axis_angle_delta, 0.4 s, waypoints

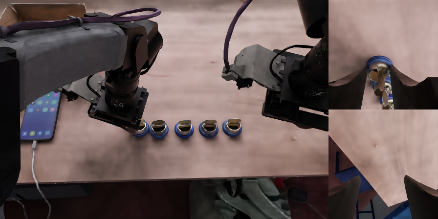R 312 -238 138, 23 -2 -97, 94 -25 22, 66. L 336 80 22, 4 20 -98, 98 -21 -1, 35. Camera 58 5 544, 52 1 -86, 2 -100 0

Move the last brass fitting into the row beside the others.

right position: 0.0 0.0 0.0; rotation: -0.23 -0.29 -0.93 0.1; gripper: 6.6
left position: -0.4 0.2 0.2; rotation: 0.70 0.26 -0.67 0.8; gripper: 6.6
